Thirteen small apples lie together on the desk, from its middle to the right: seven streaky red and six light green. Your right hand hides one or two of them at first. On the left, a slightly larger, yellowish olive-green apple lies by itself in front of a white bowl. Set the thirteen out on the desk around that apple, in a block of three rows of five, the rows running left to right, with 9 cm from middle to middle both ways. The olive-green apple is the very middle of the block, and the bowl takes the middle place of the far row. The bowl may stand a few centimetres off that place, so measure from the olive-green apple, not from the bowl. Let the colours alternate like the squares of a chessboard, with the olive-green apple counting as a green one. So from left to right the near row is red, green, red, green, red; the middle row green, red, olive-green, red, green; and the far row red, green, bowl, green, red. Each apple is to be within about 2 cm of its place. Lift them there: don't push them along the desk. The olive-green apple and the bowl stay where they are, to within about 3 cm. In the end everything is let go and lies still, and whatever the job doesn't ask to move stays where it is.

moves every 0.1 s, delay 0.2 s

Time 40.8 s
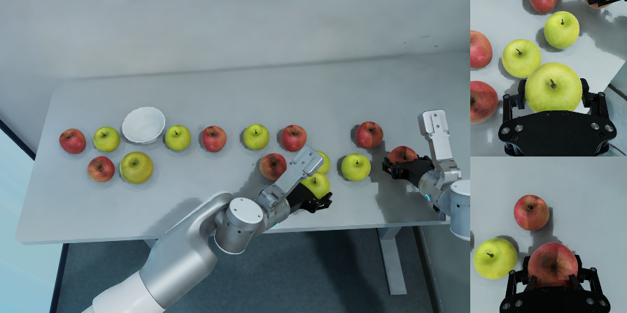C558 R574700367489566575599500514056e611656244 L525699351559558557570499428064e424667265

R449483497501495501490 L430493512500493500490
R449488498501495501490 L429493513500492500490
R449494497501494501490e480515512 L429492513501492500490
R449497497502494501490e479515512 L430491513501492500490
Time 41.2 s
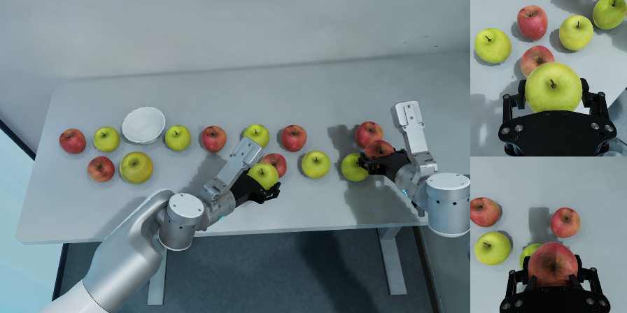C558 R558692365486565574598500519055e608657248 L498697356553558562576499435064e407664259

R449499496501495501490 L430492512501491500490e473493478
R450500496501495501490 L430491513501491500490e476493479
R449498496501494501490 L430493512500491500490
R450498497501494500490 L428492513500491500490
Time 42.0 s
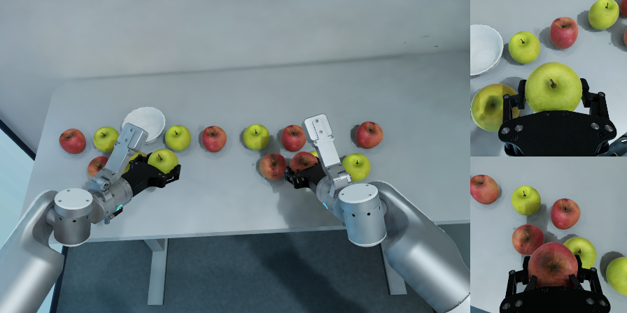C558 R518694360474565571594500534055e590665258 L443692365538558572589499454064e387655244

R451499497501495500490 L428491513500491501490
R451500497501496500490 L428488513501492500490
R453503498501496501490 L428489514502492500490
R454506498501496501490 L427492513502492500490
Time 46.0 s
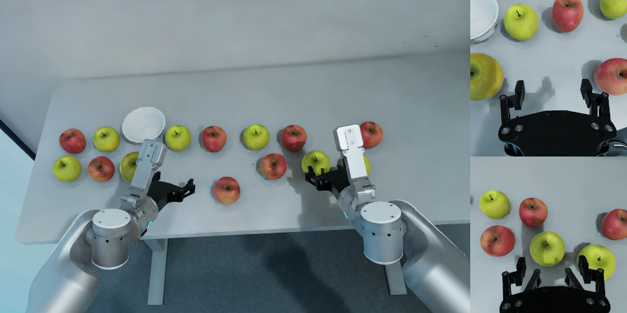C558 R537696361485558580598500519070e597669248 L455698356521564574596501472071e397669243

R536505505500504500500 L550500491499503499500
R518504502 L525499496e510501508
R508502501 L509500498e500497504
L497500501
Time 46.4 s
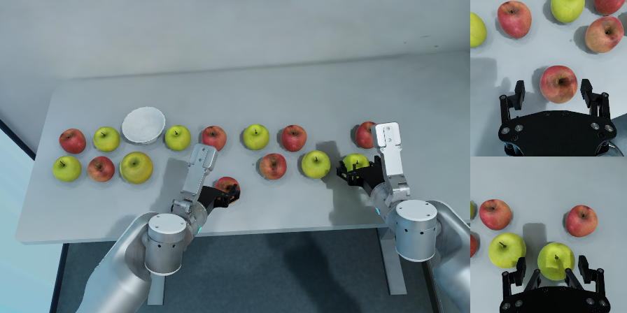C558 R553698363489557581599500513070e603666244 L477698353524564573595500469071e410676248

L499501500
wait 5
R499510503 L501509503
R498519507 L503519505
R498526509 L504525506
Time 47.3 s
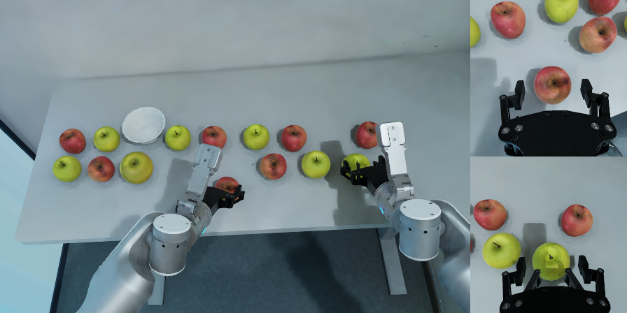C558 R554698364490557581599500512070e603666244 L478699353524564573595500469071e410675249

R499526510 L505526506
R499522510 L504523506
R499518509 L503519505
R499512506 L503512504
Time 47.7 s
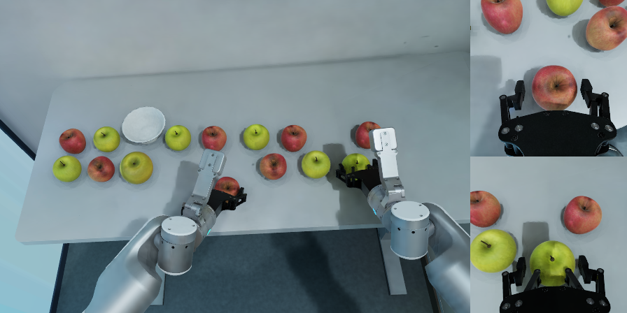C558 R553708367490558581599500512070e600668245 L479708355523564573595500469071e411675249

R500508504 L503508502
R500502503501499500460 L503503501500500499460
R500499502501499500460 L502500500500500499460
R501498501500500499460 L501500500500500500460
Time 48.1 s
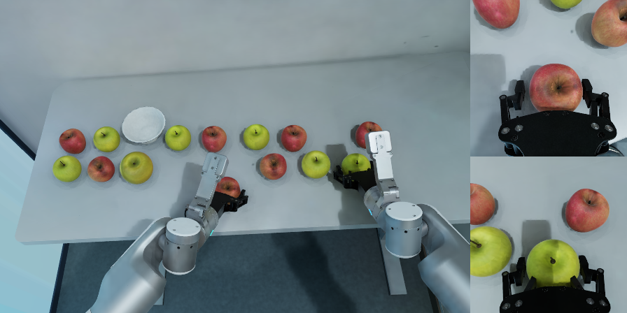C558 R552713369489558581599500513066e598669247 L479713357523565573595500469066e411676250

R501498501500500499460 L501500500500500500460
R501498501500500500460 L502500500500500500460
L501500500500500500460
L501499499
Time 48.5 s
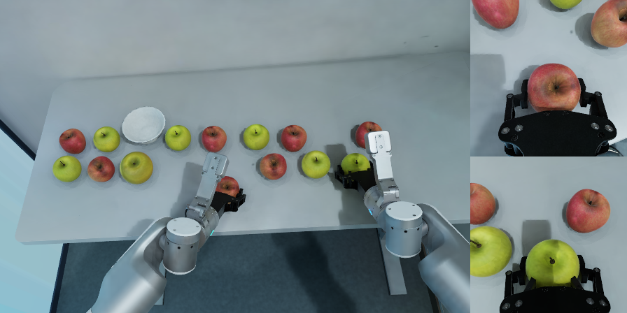C558 R552713369489558581599500513063e598669247 L479713357523564573595500469057e412676250

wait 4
R501488499 L500493500
R501477499 L500486500
R496458500501499499490 L495477500
R490447499501497500490 L490471500
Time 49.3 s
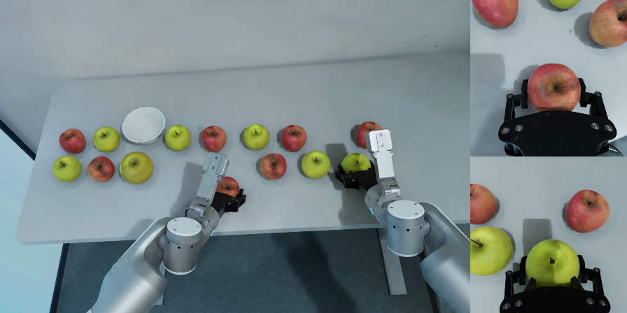C558 R553711369489558580599501513063e599668247 L480712356523565572595500469057e411676250

R468451500502493500490 L474475499502497500490
R451463501502490500490 L462481498501494500490
R435481500501487500490 L453491496500492500490
R433491502501487500490 L453494496501491500490
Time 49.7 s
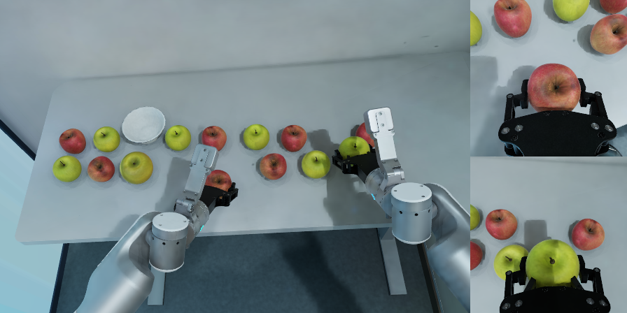C558 R545694369484558580598500519063e599665250 L474702355522564573596500471057e408674248

R432500501500486500490e470503521 L452498496500490500490
R433502502500486500490e469501521 L452499495500489500490
R434503502499486500490 L451500496500489501490
R434503502500486500490 L453501495500490500490
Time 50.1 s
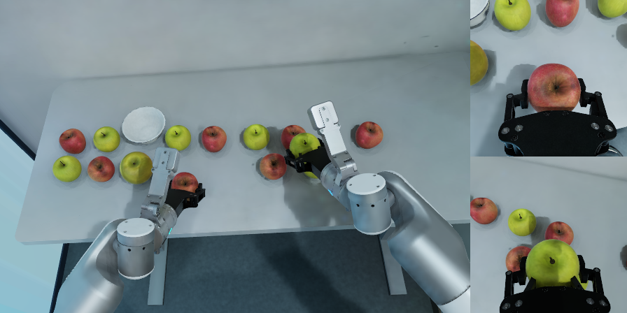C558 R518690369469557576593500538063e589665259 L455700354513564576599499484057e401674241

R435503502500487500490 L454503496500490500490
R434505501500487499490 L455505496500491501490
R436510502501488499490 L461508496500494500490
R439517503501489500490 L465510497500495500490
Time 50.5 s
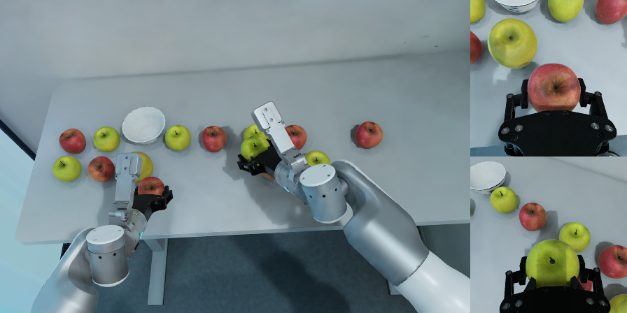C558 R492692370455558568583500555063e576662267 L437701352502564576600499498057e395672235

R455529502500492500490 L472515498500497501490
R469536502500495499490 L480518499
R486538502 L489520499
R493534500 L496519500
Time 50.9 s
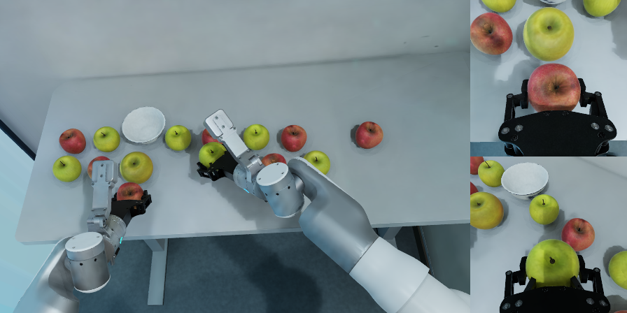C558 R470700371445556562575500566063e562659273 L425705351498564577600499503057e391670230

R499527500 L499515500
R499521498 L500511500
R498511499499500500514 L500506500500500500515
R498505498499499500509 L501503501500500500515
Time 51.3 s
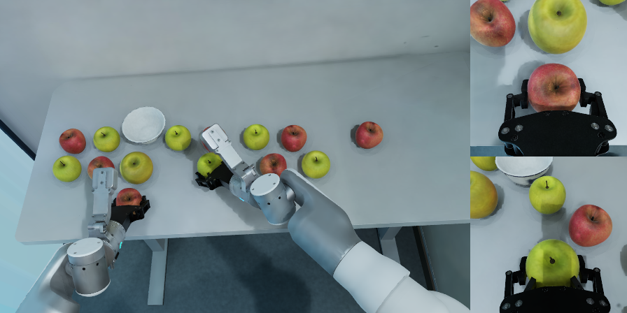C558 R468711372445557561574499567063e556660272 L423712351497564577600500504057e391670229

R498502498500499500508 L500501501500500500514
hold
hold
R500502499
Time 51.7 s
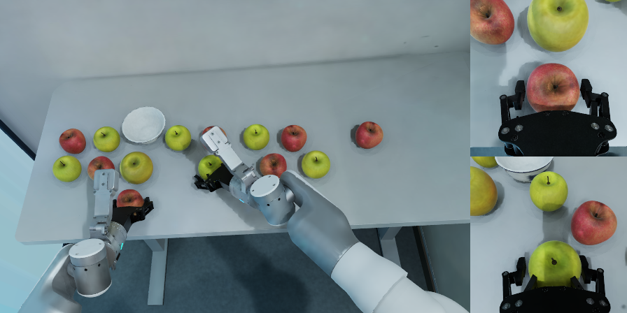C558 R467713371445557560574500567070e555660272 L423713351497564577600500504070e391670229

hold
R503489496 L500489497
R506477492 L500479493
R516460489500502501500 L508464491501503501500
R524450487500504501500 L517458490500505502500
R543458495500508500500 L537464499500511503500
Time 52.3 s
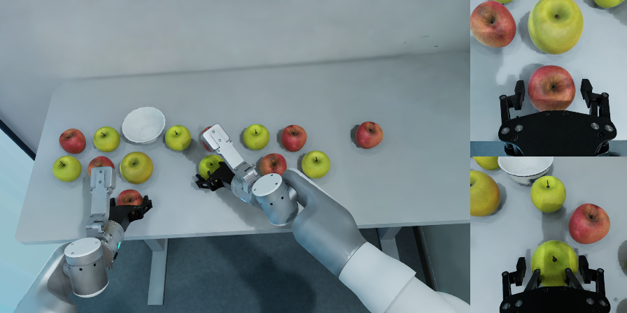C558 R470707369446558561574499567070e560661272 L424707349498564576600500503071e390670229

R556470501499511500500 L553473509500517505500
R566488509498514500500 L564487513499521505500
R566496513498514500500 L563493516499522506500
R568504514498515499500 L560498516499523507500
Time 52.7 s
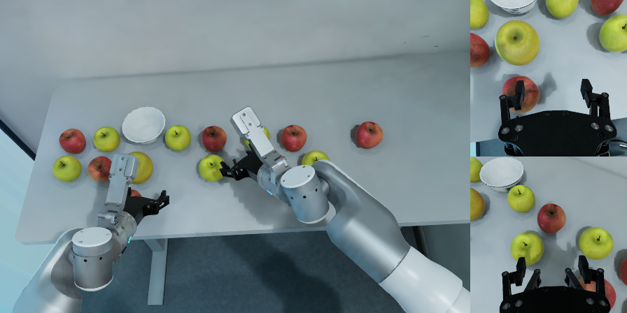C558 R489693369455559567583500556070e574662268 L440696349508566575599506484071e392668236

R568505515498516499500 L558498516499523507500e510475542
R567507515498516500500 L556498515499522507500e512470543
R568507516498516500500e510507489 L555497517499522507500
R569508517498516500500e508505491 L558497517499523507500
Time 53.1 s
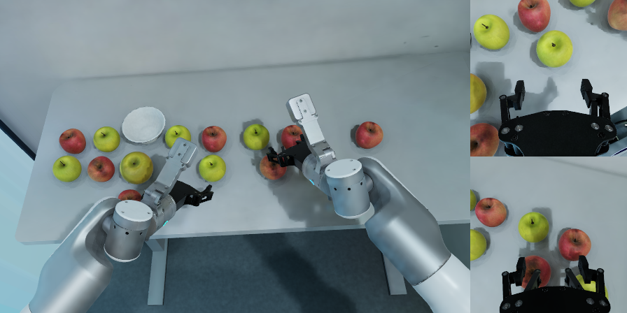C558 R516694375471561574593500537070e583663264 L465696355526569567587513453071e397662252

R569508516498516500500 L560497518500523507500
R568507516498514499500 L559497517500520507500
R566506515498512500500 L557498517499518506500
R553503513499509500500 L548498514500513504500
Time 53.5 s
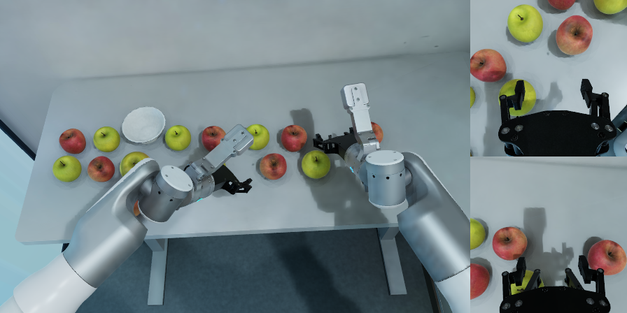C558 R544697382488563577599500516070e587664261 L489697361539574555566519427071e407650268

R543502511500507500500 L536498511501508504500
R521501506500503500500 L519500505500504502500
R509499502 L507499502
R499498501
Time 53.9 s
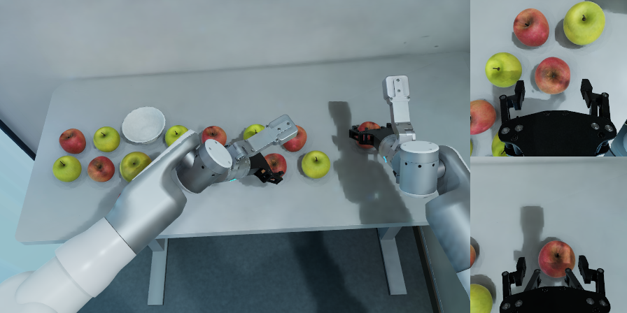C558 R563699386497564577600500504070e590662261 L506696366544576548552522417071e421643277

hold
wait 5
R500509503 L500510503
R500519506 L501521507
R500526507 L502530507
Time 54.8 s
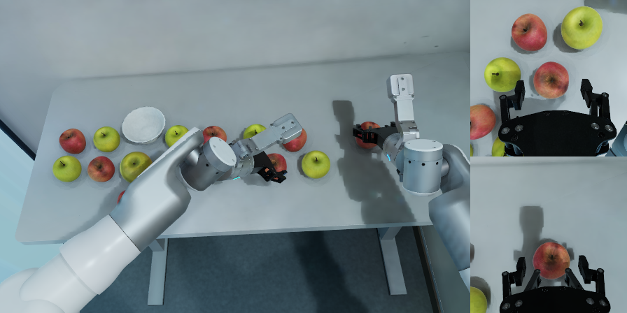C558 R564699387497564577600500504070e590662261 L506696367544576548551522417071e423643278

R499526508 L503532506
R500523507 L503529505
R500519506 L503525504
R501513504 L503517502
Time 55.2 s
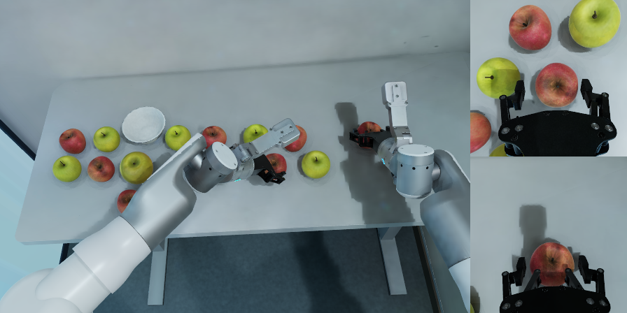C558 R564708390497564577600500504070e587662263 L506706370544576548552523417071e427645278

R500509503 L502513501
R500504502500500500460 L502507500499500500460
R499501500500500500460 L501504498499500500460
R500500500500500500460 L501501499500500500460
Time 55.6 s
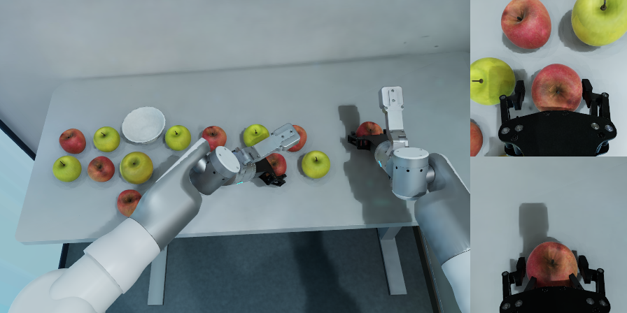C558 R564713391497564577600500504066e585662264 L507712372544576548551522417066e430647278

R500501500500500500460 L501501499500500500460
R500501500500500500460 L501501498500500500460
R500500500500500500460 L501501498500500500460
hold
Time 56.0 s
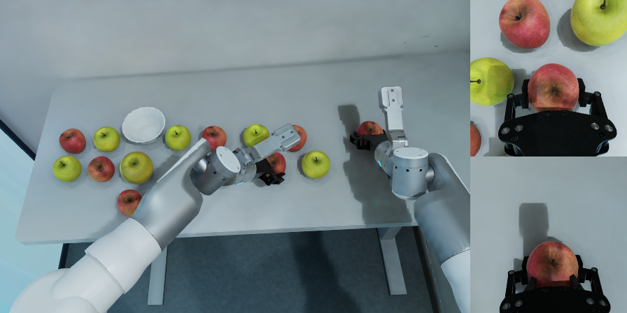C558 R564713391497564576600500504058e585662264 L507712372544576547551522417056e431647278

hold
hold
R500487499 L500492498
R500475498 L501482496
R495455497501499500490 L495468495
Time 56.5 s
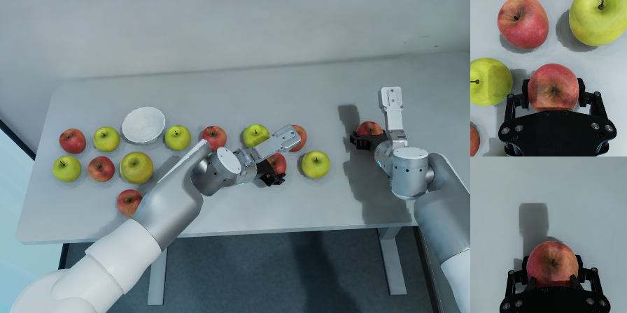C558 R564713391497565576600500504058e585662264 L507713371544577547551522417056e430647278

R489443494501497500490 L488457496
R467449486502495500490 L468460498
R451464477502493500490 L454468499501498499490
R437485470501491501490 L442478501501497500490
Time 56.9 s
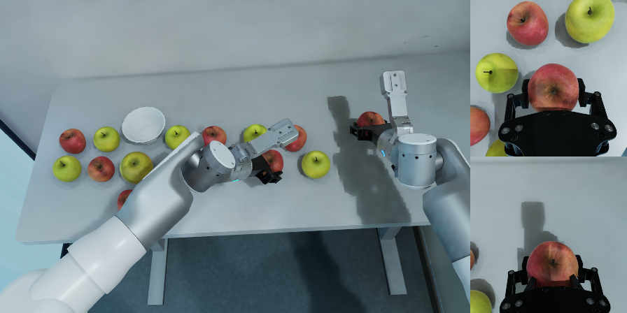C558 R560697388495565576600500506058e588661263 L504702368544577546551521417056e423644277

R438495470501491501490 L443483501501497500490
R436501470500491501490 L442487502501497500490
R436502470500491500490 L442488502501497500490
R435503469500490500490 L441493503501497500490
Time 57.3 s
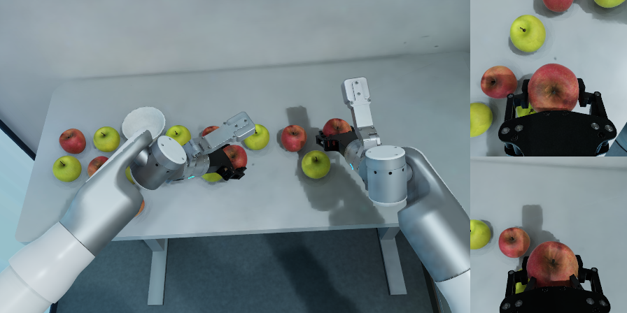C558 R537690377486564576598500518058e585665261 L482695367542577548554521418056e407640272

R436504469500490500490 L442498504
R438509470500491500490 L447510505501498500490e482503484
R438514470500492500490 L451518508501497501490e489508488
R451525477500494500490 L470529507
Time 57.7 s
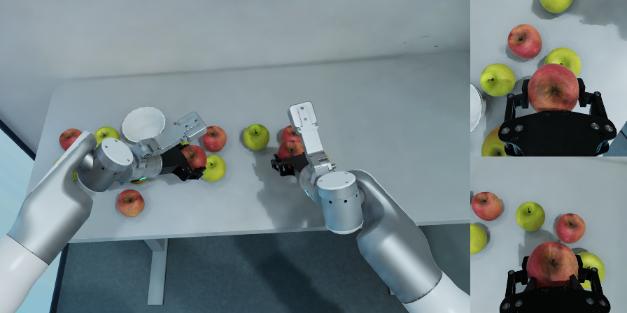C558 R511692365477564573595500530058e577671260 L460694367541577549556521420056e396637265

R462534483500495500490e490506497 L484533508
R482539492e497504497 L495531506
R493537497 L498527505
R500527501 L500518505
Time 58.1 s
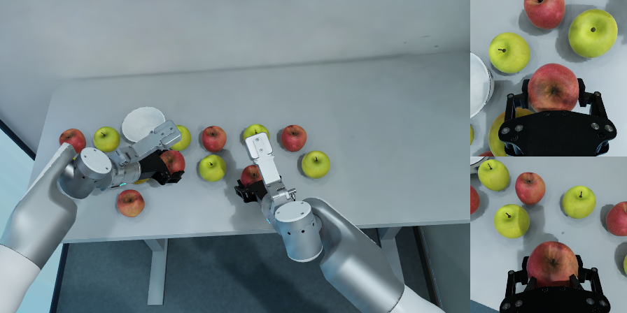C558 R493702357471564571592500538058e571674259 L448705370539577551558522421056e395641263

R500520500 L500514504
R500509501500501501514 L501506503501500499516
R499504500500501501514 L501502501500500500516
R499501500500500500513 L501500501500500500515
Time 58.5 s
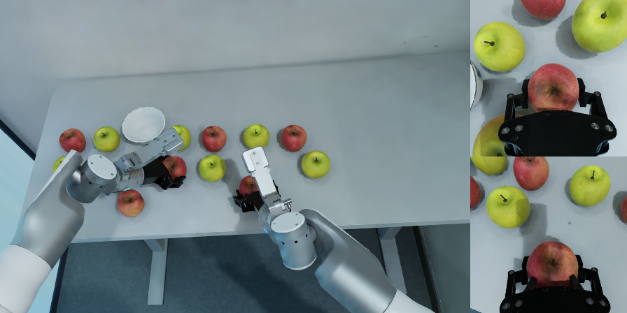C558 R492712357471564571592500538058e571675258 L448712372540577550558522421056e398644264

L501499501500500500505
hold
hold
hold
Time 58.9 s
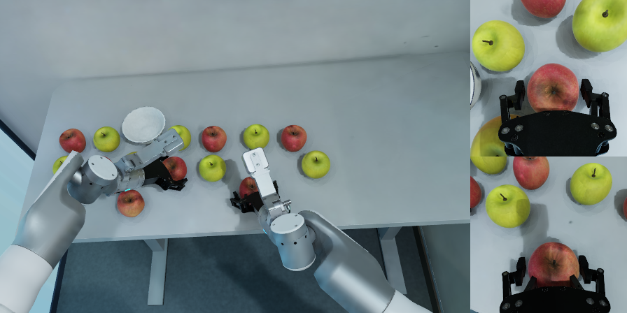C558 R492713357471564571593500538070e571675257 L448713372540577550558522421071e398644264

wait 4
R501491497 L499488497
R502482494 L499477493
R508468493 L505459492502497497500
R512461491501501501500 L512449492503495495500
R530465500504504502500 L535460504504492491500
R544475507506506502500 L553477516505488487500
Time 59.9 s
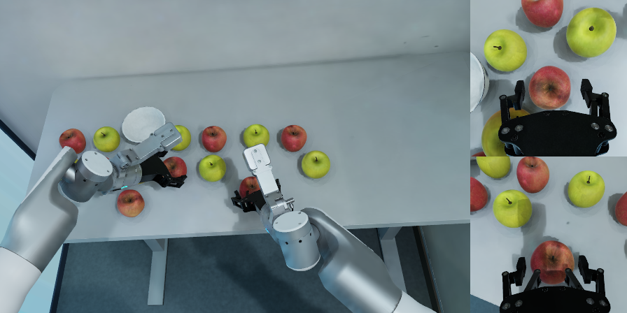C558 R494704354471565571592500538070e573675257 L450702369540576552561520423071e395642263

R555490514507508502500 L567498519505486483500
R553497516508508503500 L567508521505485482500
R553505516506508502500 L564514521504486484500
R549506516505507501500 L562513521504488485500
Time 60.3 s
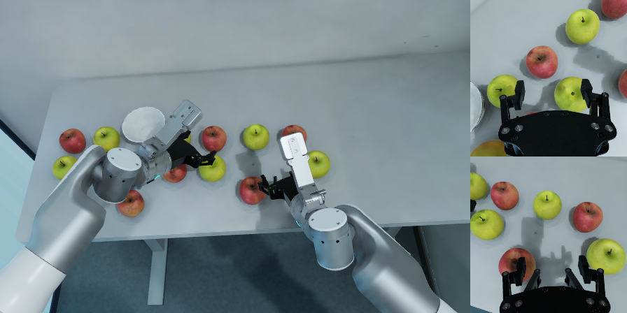C558 R511696358475557578595500530070e583675253 L469693377542563566577513438071e402649265

R539505513504505501500 L551510517503491489500e547526507
R531505510503503501500 L539510512501494492500e540518505
R517503505 L520505506500497495500
R508502502 L506503501
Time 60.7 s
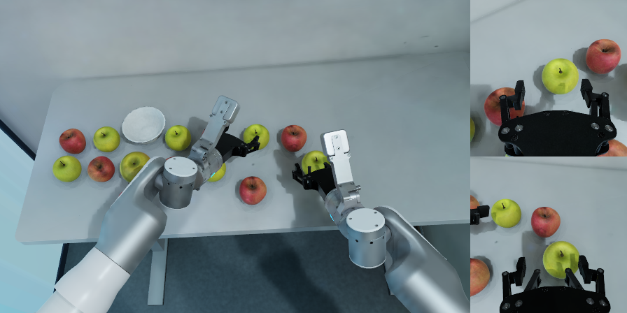C558 R529697364481551584597500523070e591673248 L491696385541551576587502451071e419660269

L498501501
L498502501
hold
hold
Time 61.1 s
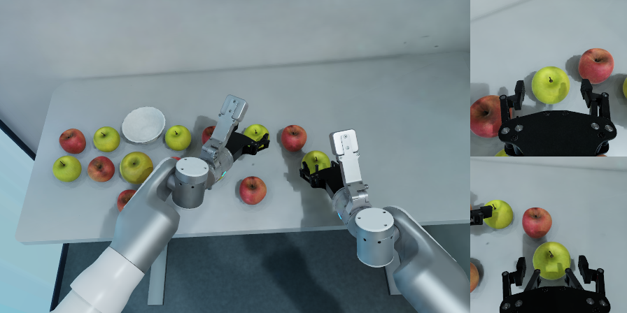C558 R532698365481550584598500522070e593673247 L494697386541550576588499453071e424662269

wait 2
R499509505 L502510504
R498518510 L504519508
R496525512 L507526510
R496525513 L508525511
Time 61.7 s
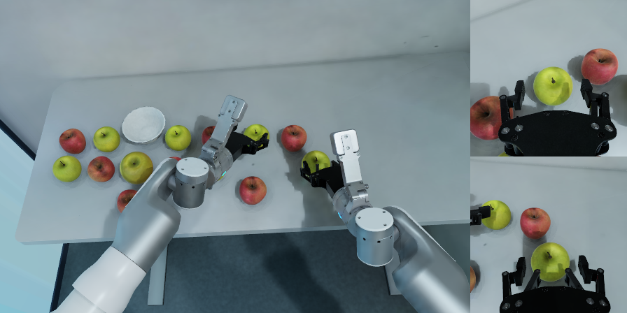C558 R532700366481550585598500521070e592673247 L494700388541550577588499453071e426662270

R497523511 L507521510
R497519509 L506518509
R498512507 L504512507
R498508505 L503508504
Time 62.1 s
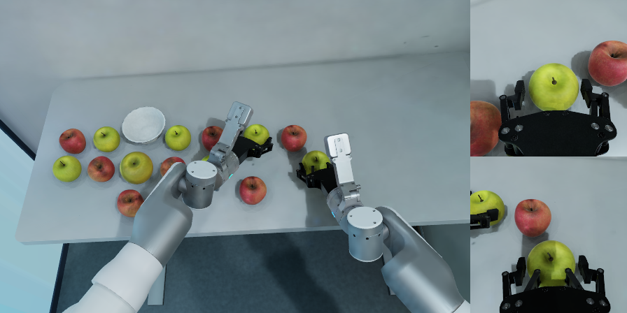C558 R531710371481550585598500521070e589674250 L497710392541550576588499453071e433661272

R498503503500500500460 L502502502501500501460
R498500501500500500460 L501500501501500501460
R499499501500500500460 L500499500500500500460
R499499500500500500460 L501499500500500500460
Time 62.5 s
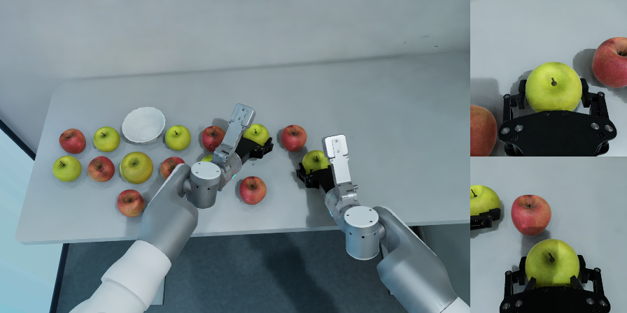C558 R530713372481550585598500521064e587674251 L498713393541550577588500453063e437661272

R499499500500500499460 L501499500500500500460
hold
hold
hold
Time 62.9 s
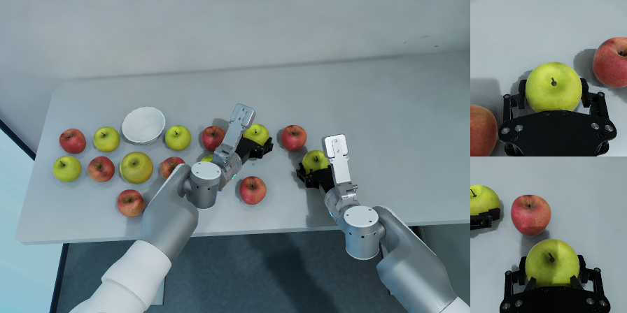C558 R530713372482550585598500521064e587674251 L498713393540550577588500453063e437661272

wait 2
R499489500 L500487500
R500478499 L500474499
R500460500501499501490 L491455498
R501451500501497501490 L484446495501498500490
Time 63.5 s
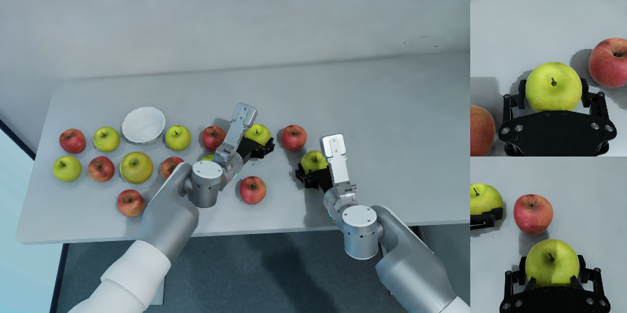C558 R530711372482551584598499522064e587674251 L499710392541551576588500453063e435661272

R484449496502494501490 L463453489502496500490
R469453492501491500490 L449466481501496499490
R451471487501488500490 L434488476500495500490
R445484487502488501490 L433496475500495500490
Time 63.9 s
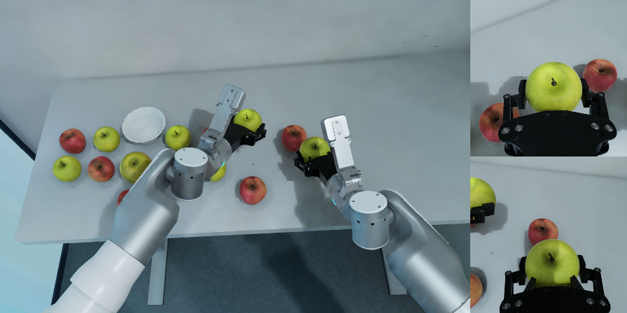C558 R526694370476551583596500528064e589671253 L490692388539550578589500455063e422660269

R440502484500486501490 L432503473500495501490
R441506486500485500490 L432504474500494501490
R443509487500486500490e478502510 L433505474500494500490e461502459
R442509486500486500490e476502510 L433504474500494500490e464498458
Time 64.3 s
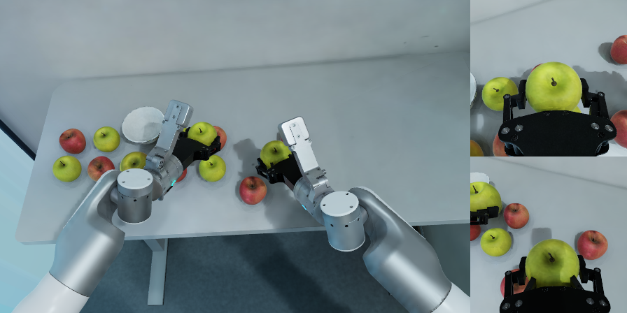C558 R503690364461550577589500545064e584670258 L465689378534550580592500461063e402662257

R442510485499486500490 L433505473500494500490
R443510487500486500490 L433505473500494501490
R443509488500486501490 L433505473499495501490
R443511487500487500490 L433505473499495501490
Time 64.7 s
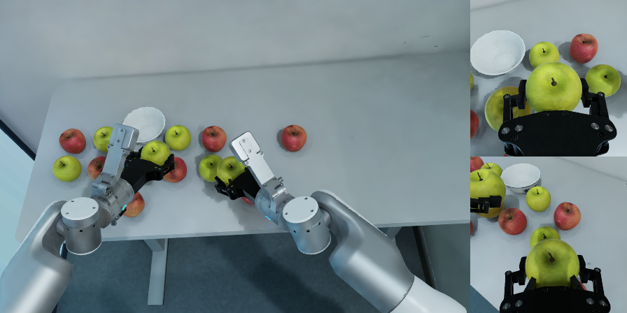C558 R479694358446550567578500563064e575670262 L439690367528549583595499469063e388660241

R446513488500489500490 L434510474500495501490
R447515487500490500490 L436516474500496501490
R457520490500493500490 L448529479499496501490
R464522493500496500490 L457537484499496502490
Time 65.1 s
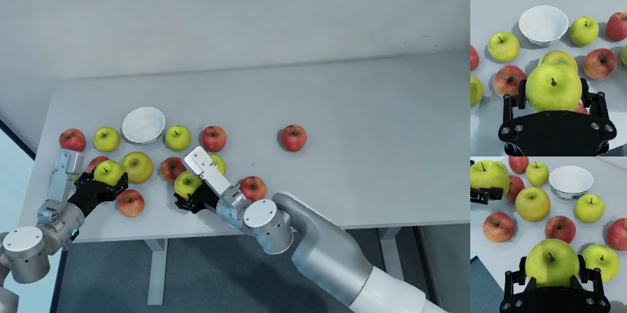C558 R456698352435550557565500576064e563667267 L415693357523549584597499474063e378651226

R480526497 L479540491
R490527498 L490538497
R499524500 L500528500
R500518499 L500521500
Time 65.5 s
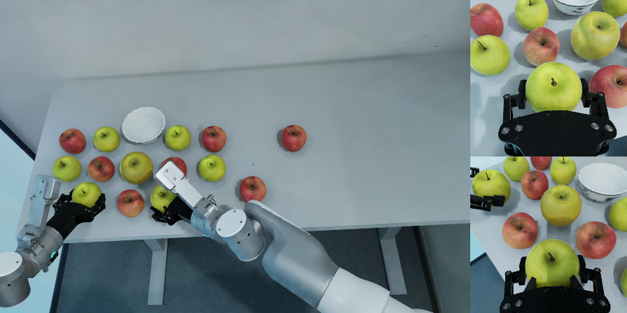C558 R444707350432550553561499579064e553667267 L401706352519549585598501478063e375649221

R500508500500500501514 L499510500500500500514
R500504500500500500508 L499504499500500500509
R499502500500499500507 L499500500500501500508
R500502500
